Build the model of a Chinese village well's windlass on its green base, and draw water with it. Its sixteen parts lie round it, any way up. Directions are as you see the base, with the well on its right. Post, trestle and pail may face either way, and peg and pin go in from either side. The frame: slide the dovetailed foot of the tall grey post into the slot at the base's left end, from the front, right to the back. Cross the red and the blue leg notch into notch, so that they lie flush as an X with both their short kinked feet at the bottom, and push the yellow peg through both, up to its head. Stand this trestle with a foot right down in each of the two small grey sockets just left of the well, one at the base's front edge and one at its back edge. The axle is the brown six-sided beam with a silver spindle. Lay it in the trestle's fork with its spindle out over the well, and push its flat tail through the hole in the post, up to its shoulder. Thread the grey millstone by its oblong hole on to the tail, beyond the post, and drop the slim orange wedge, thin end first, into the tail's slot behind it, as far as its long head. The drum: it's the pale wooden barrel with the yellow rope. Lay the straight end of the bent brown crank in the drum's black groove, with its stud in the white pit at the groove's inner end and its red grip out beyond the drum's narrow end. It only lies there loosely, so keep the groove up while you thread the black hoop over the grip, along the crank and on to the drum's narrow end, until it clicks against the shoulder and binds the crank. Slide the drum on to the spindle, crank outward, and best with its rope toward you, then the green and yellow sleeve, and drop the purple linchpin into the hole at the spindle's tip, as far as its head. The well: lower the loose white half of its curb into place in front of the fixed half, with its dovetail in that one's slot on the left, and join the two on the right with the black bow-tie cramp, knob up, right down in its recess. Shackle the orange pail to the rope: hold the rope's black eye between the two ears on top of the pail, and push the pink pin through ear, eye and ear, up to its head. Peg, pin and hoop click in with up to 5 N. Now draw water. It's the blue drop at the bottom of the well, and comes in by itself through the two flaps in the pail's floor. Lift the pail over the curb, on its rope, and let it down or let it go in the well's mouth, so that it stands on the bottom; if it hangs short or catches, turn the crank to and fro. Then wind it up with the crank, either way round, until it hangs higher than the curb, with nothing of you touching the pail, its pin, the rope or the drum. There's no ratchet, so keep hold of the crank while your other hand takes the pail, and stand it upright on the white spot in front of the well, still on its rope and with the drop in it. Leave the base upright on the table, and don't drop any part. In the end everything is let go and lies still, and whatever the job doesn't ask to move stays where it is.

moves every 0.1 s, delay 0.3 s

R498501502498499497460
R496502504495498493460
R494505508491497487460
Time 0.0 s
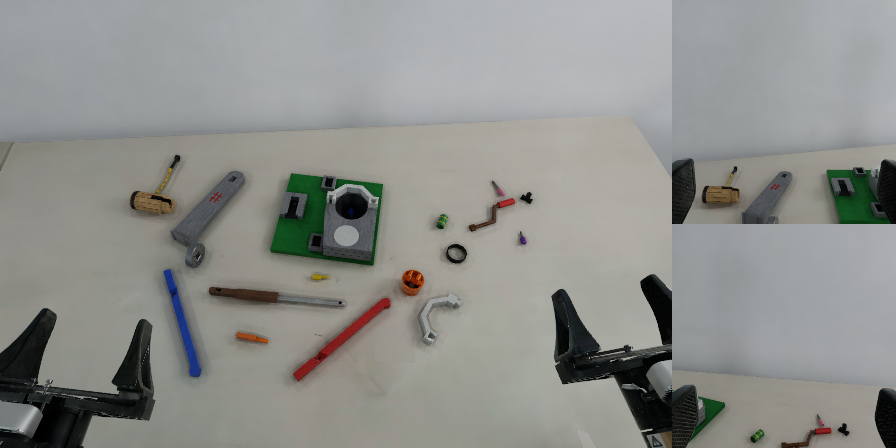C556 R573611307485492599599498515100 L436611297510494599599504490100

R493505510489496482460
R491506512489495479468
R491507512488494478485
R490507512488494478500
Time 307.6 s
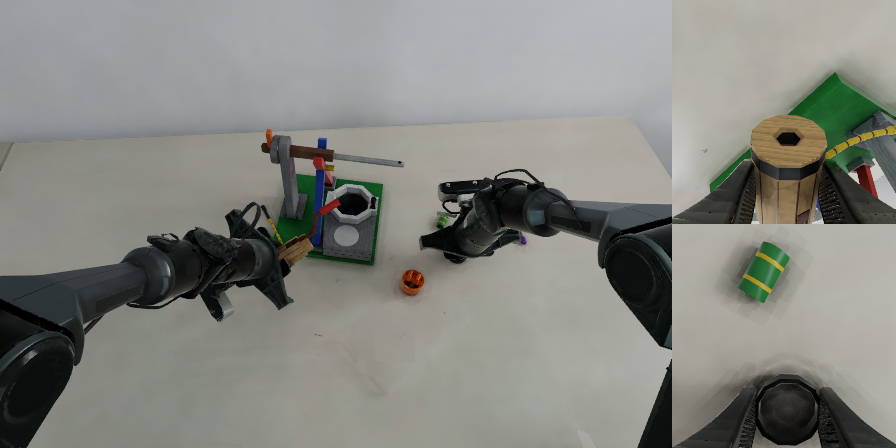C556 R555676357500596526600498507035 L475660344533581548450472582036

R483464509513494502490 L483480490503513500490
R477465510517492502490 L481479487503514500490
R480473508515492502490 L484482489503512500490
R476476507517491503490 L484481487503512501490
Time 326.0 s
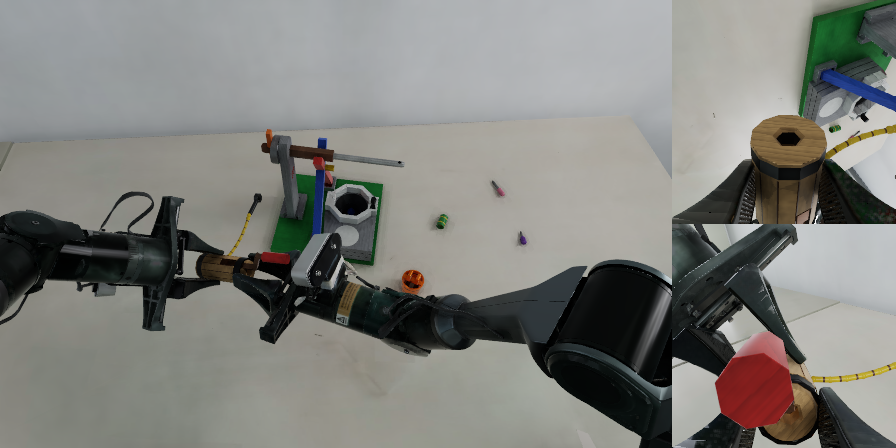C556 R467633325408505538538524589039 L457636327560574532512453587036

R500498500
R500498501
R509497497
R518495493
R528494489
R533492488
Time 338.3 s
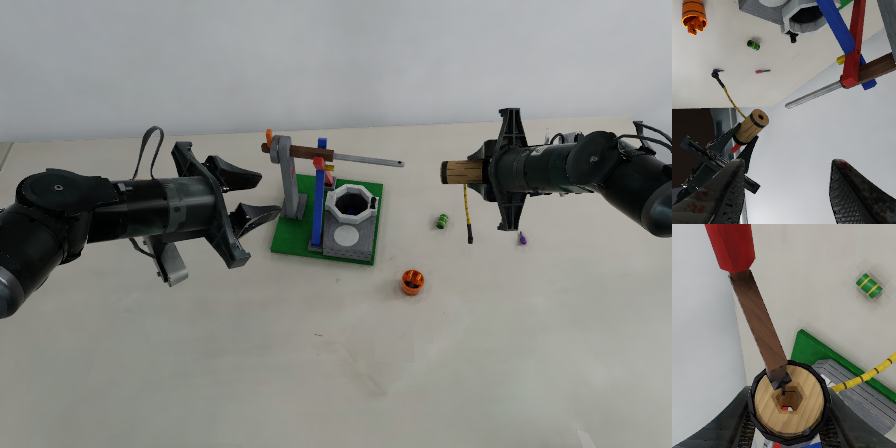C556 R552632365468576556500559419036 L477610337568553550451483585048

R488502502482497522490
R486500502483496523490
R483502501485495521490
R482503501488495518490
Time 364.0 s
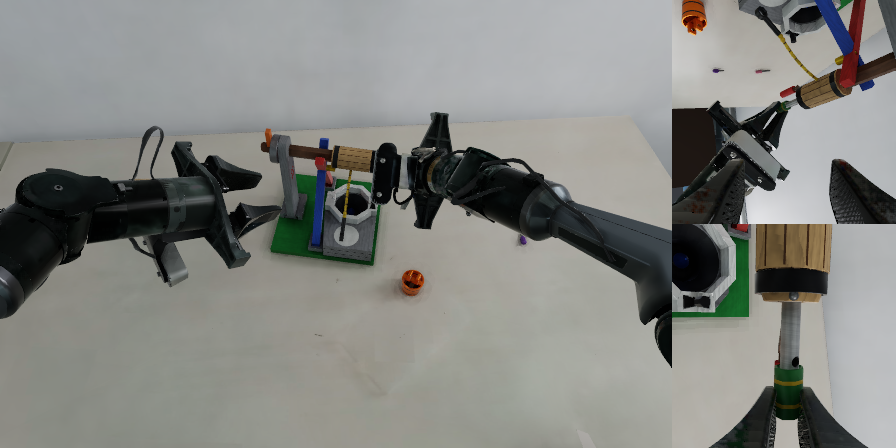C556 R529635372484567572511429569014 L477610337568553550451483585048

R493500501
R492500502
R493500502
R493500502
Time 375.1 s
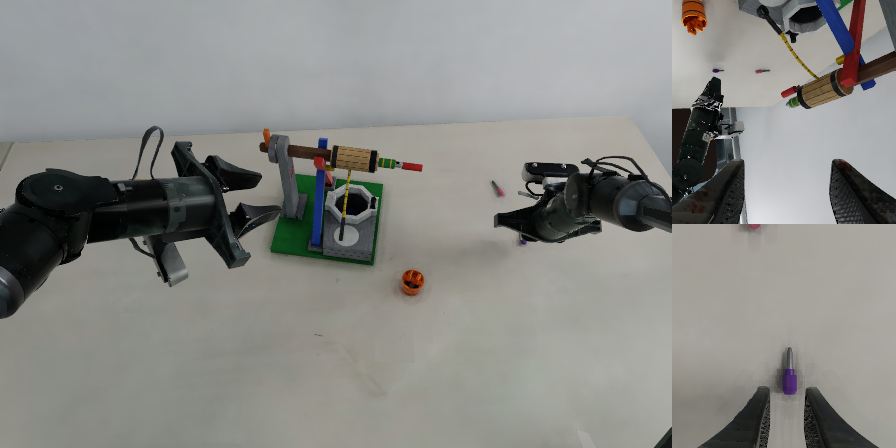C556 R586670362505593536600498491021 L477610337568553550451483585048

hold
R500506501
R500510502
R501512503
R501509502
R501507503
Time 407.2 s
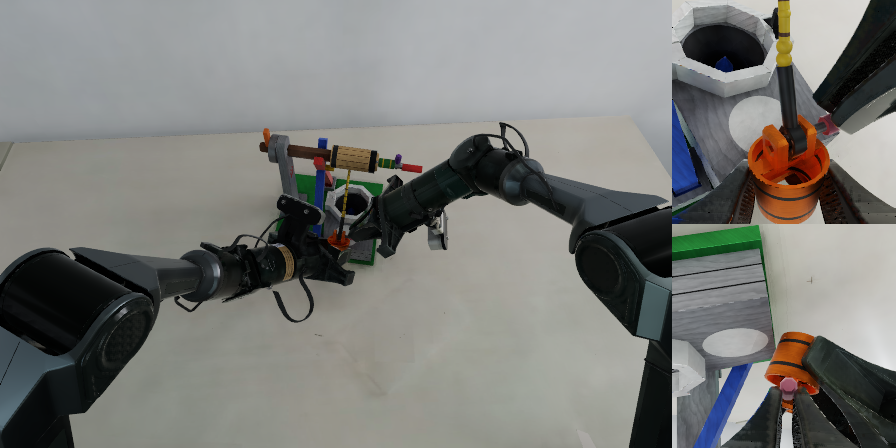C556 R506655351431572496484480403008 L501663350559561553577477440036

R497501500
R498501500
R498501500
R498501499
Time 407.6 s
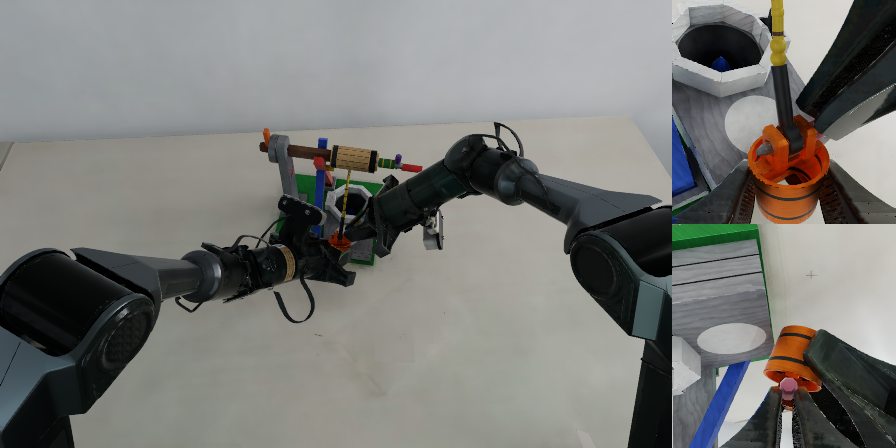C556 R504655351431572496484479403008 L501663349559561553577477440036

R498501499
hold
hold
R499500499499500501514
R499500499499500501507
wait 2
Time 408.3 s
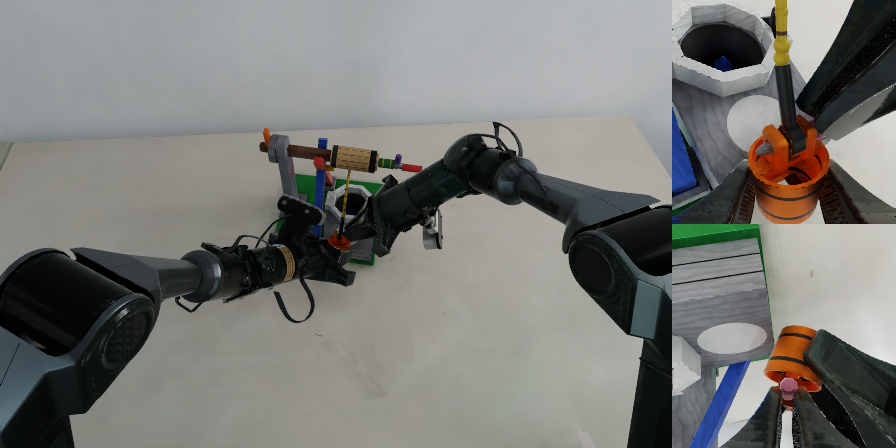C556 R504655351431572496484479404011 L501663349559561553577477440036

R502501500
R502501500
R502501500
R513497498501500499500
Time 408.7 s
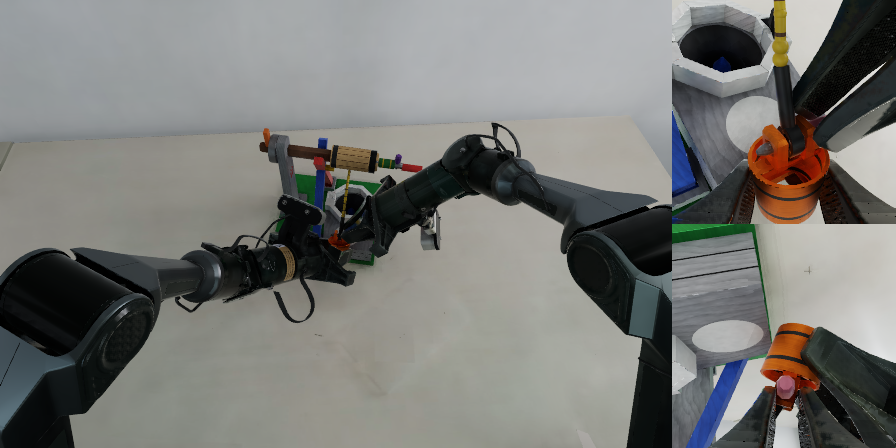C556 R503655351430571495484478404015 L501663349559561553577477440036

R523493496503500499500
R534490491509500500500
R541487489515499501500
R531490492515500501500
R531489503517500500500 L500499501501498499490
R535487511518501499500 L501497501502497498490
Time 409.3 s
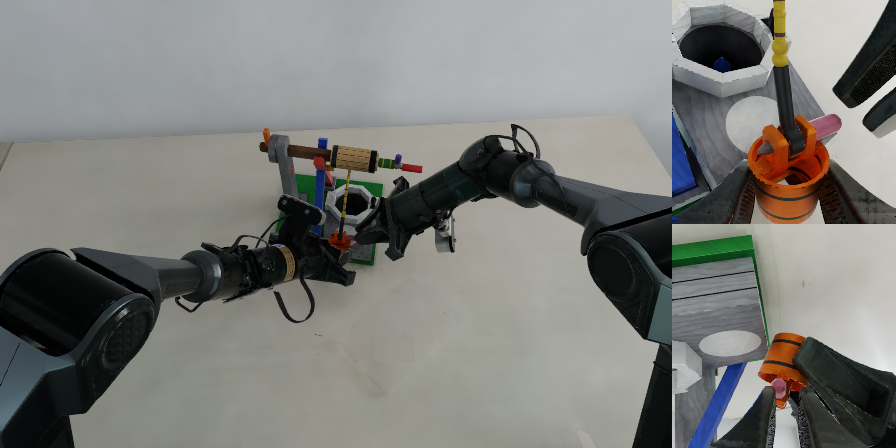C556 R512653347429571498486483402015 L501663349559561553577477440036

R534487512517501499500 L501497501503496497490
R536486517518502498513 L502495504505494496490
R537485519519501497513 L502493507507492496490
R534485518517501497506 L502493508507492496490
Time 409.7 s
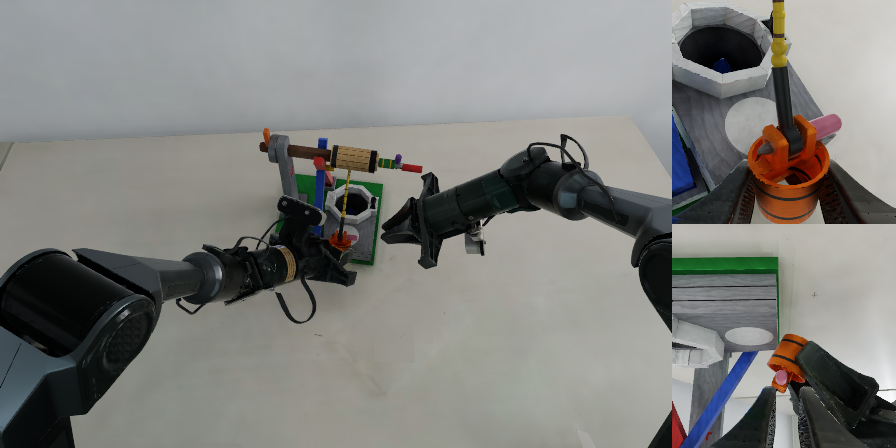C556 R520650348428569508487497401015 L501662349559560554578477441036

R533484523519501495500 L502492511509490497490
R531483527520502494500 L501493512511488498490
R523486523517502495500 L500497510509490500490
R516483530518502494500 L499499513510488502490
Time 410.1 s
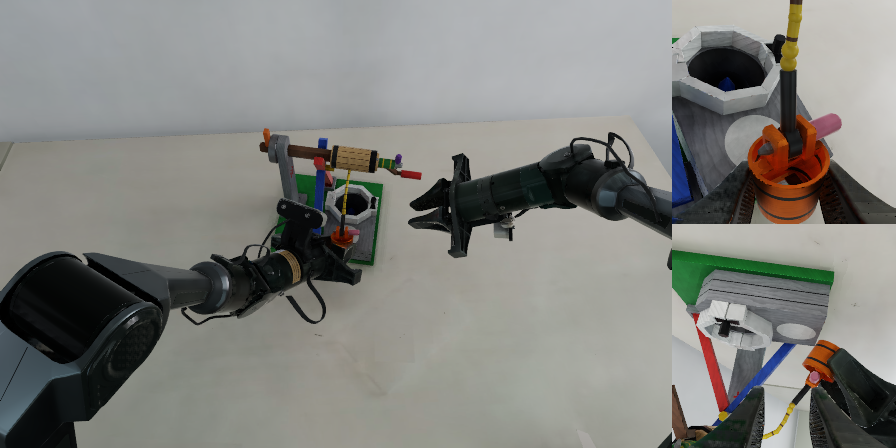C556 R531645354428567520486515402027 L503660351557553563581478446036

R510480537520502493500 L499499516512485503490
R507483530516502494500 L500500513509489503490
R507487526513502495500 L500497517510487504490
R505491524511502495500 L502495521511484505490
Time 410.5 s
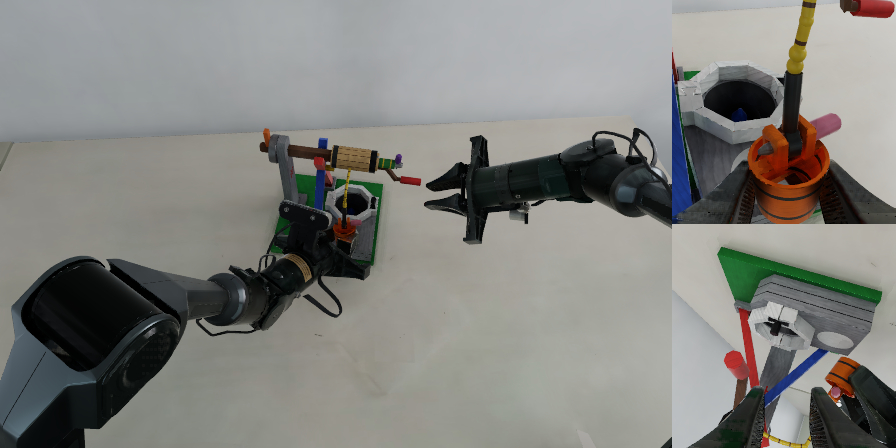C556 R537640364432564534487535407027 L503658354547544576588485455036

R504494519508501496500 L502494525513480506490
R503496512505501497500 L501495525512478507490
R502498506503501498500 L500497525509476507490
R502500504502501498500 L500498526507475506490
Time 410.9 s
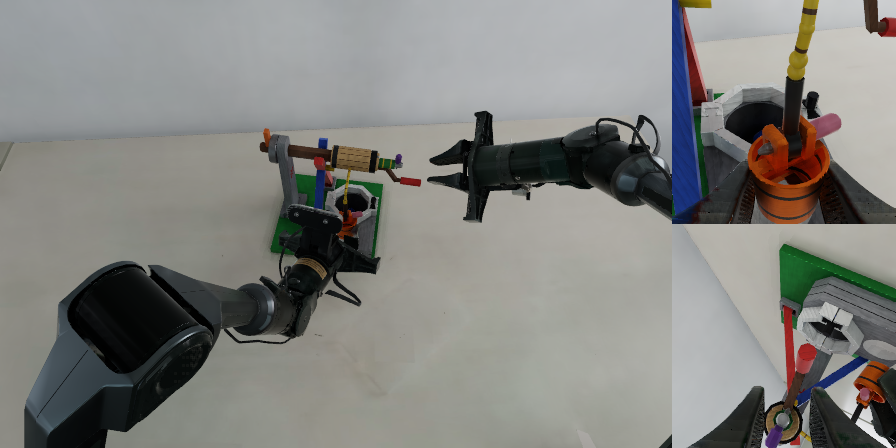C556 R538637371434562542487546412027 L504657359535538586594493465036

R502500504502501498500 L500500524505476504490
R502500504 L500501520503479502490
R501500503 L500502513501486501490
R501500502 L501503511500492500490
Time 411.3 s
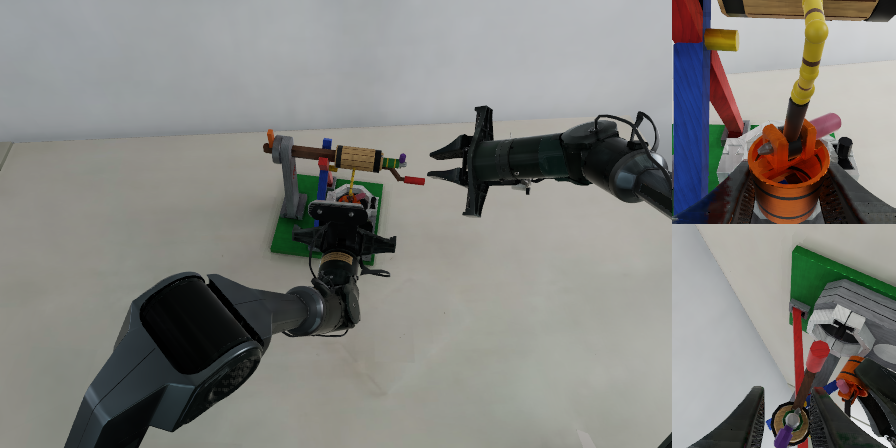C556 R538637372434562543487547413027 L505656367508530595600502490036

L501502510501496500490
L502502511501497500490
L502501511501497500490
L502501512501498499490
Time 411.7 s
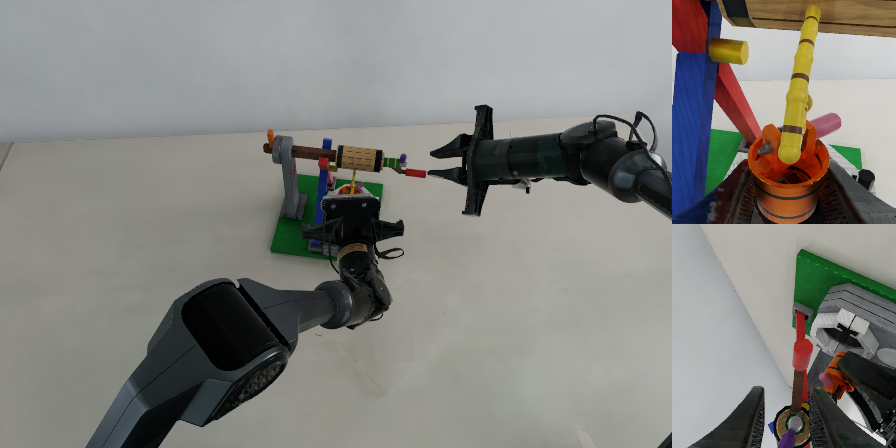C556 R538637373436562545487549414027 L505656372493528596600503506036

L502500512502498499490
L500500510
L499500507
L499500505
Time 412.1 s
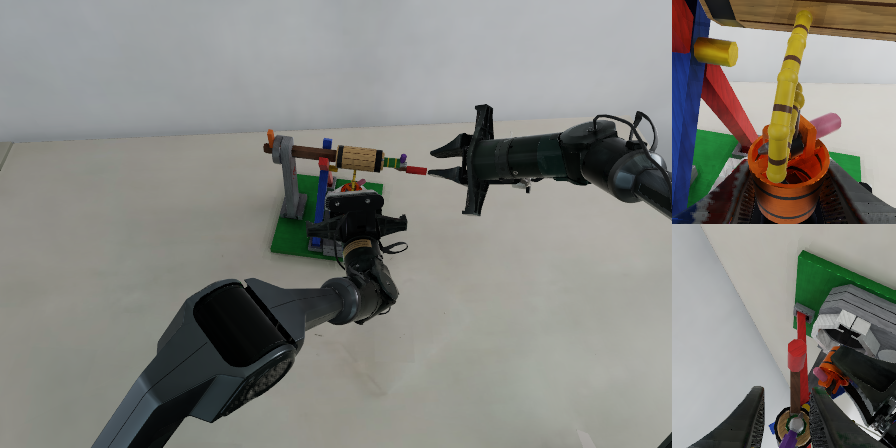C556 R538637373436562545487549414027 L506657374491527596600502509036

L499500505
L499500505
L499500504
L499501503
L499501502
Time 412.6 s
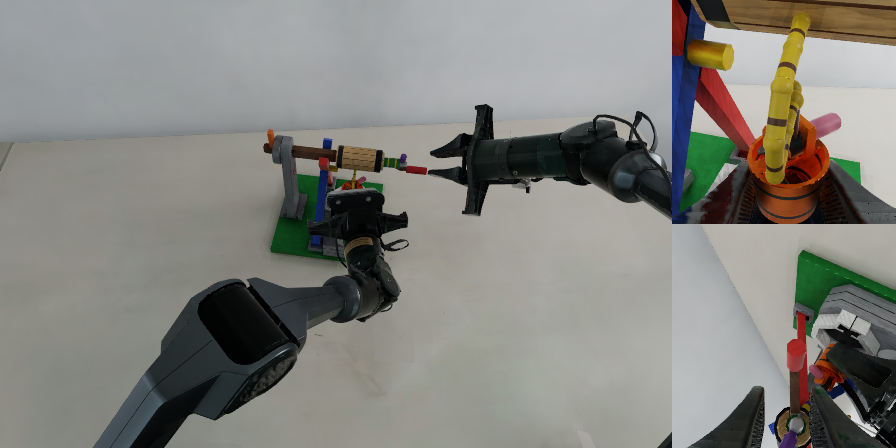C556 R538637373436562545487549414027 L506657375490527596600501510036

hold
hold
hold
hold
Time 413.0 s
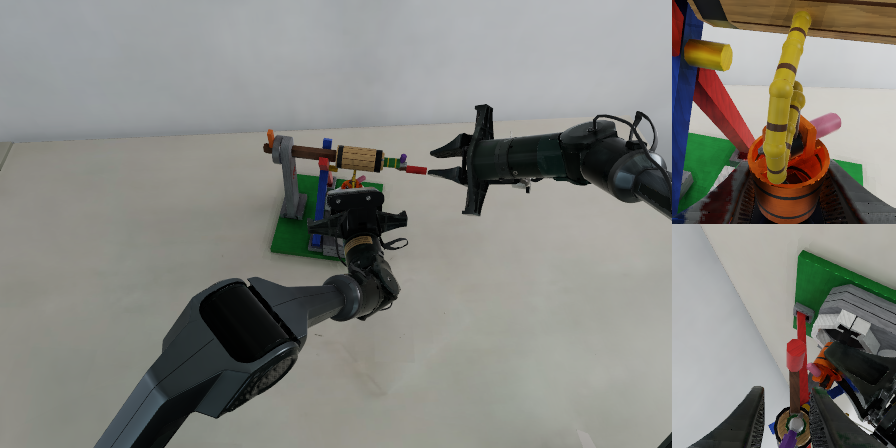C556 R538637373436562545487549414027 L506657376490526596599501510036

hold
L500502501
L500505501
L500508500
L501506500
L501504500
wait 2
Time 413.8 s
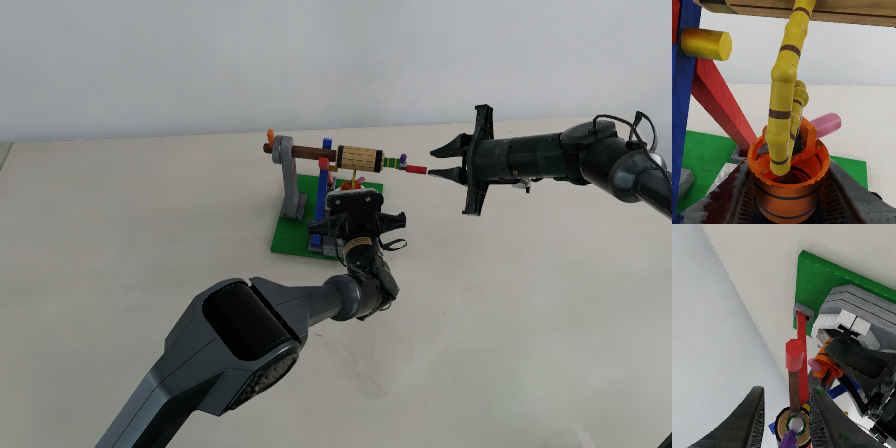C556 R538637373436562545487549414027 L506659376490527596599503510036

hold
hold
L501500499500500499514
L500500499500500500509
L500500499500500500505
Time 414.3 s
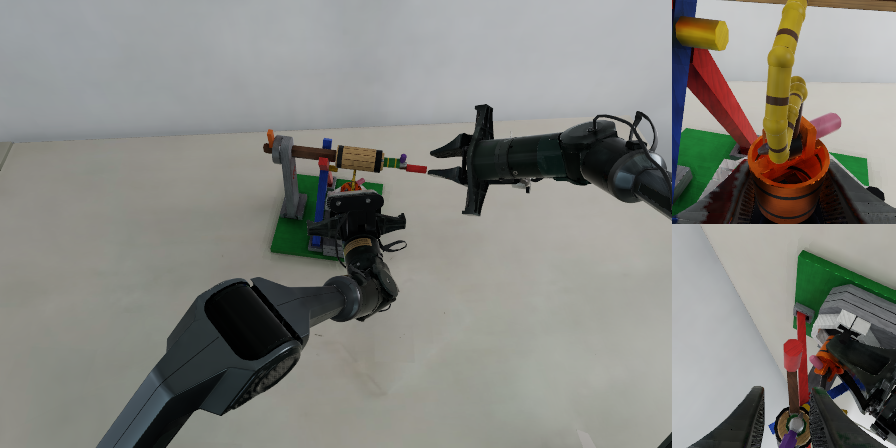C556 R538637373436562545487549414027 L506660376490526596599503510036

hold
hold
hold
L501499490
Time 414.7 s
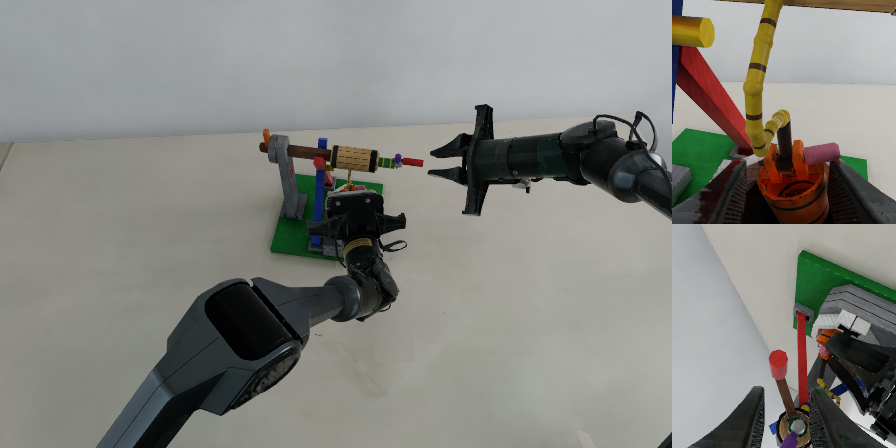C556 R538637373436562545487549414027 L506659376490526596599502510046

L502497481
L501495475
L502493473
L502495476
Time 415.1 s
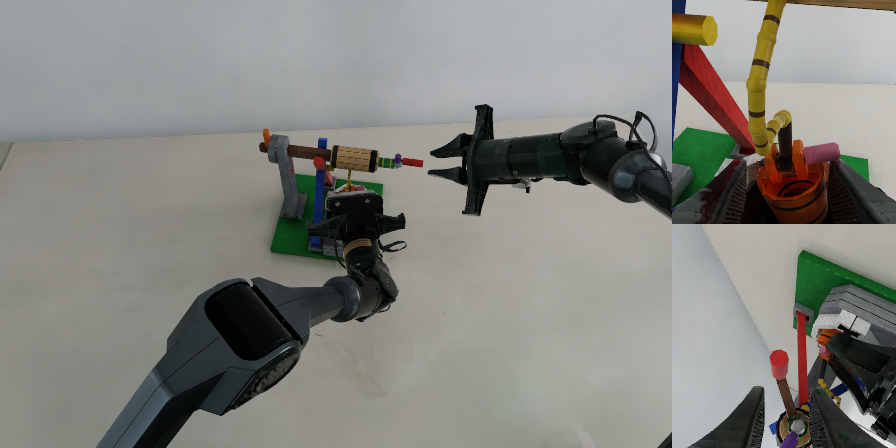C556 R538637373436562545487549414027 L505660376489526596599502510046

L500499482
L499501485
L498501486
L498501487
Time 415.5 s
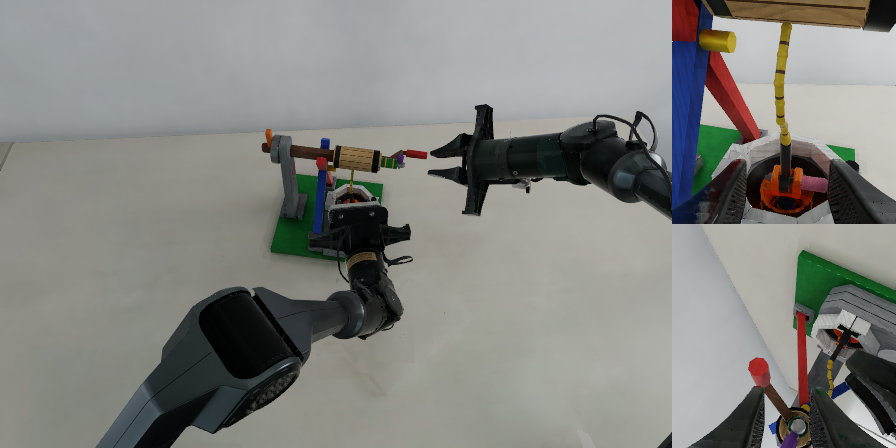C556 R538637373436562545487549414027 L507656369490524596600502510046

L499501487
L499501487
L499501487
L499501489
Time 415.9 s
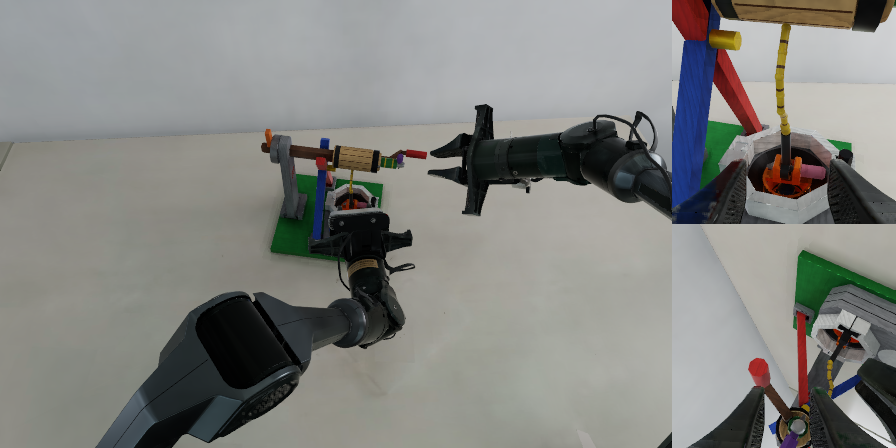C556 R538637373436562545487549414027 L507656365490524596599502510046

L499502492
L498503494
L498503495
L498503496
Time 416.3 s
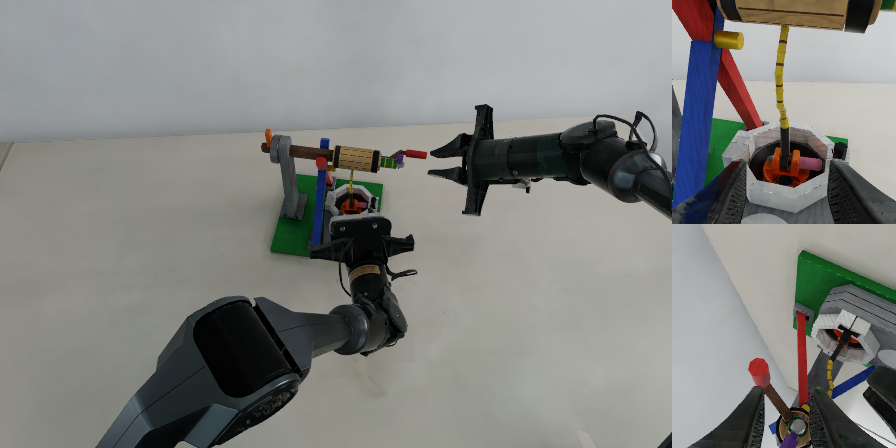C556 R538637373436562545487549414027 L508655363490524596599502510046

L499503497
L500502498
hold
hold
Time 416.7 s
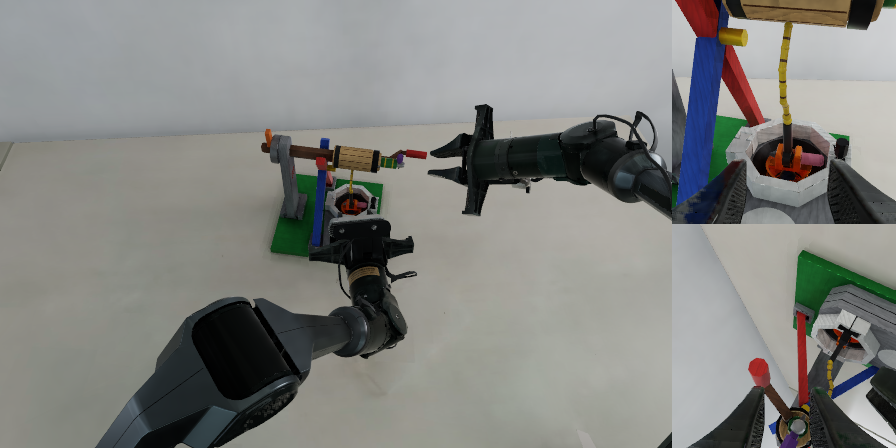C556 R538637373436562545487549414027 L507655362489525596599502510046

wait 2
R499498504
R497496507
R496494511
R496495511499499501500
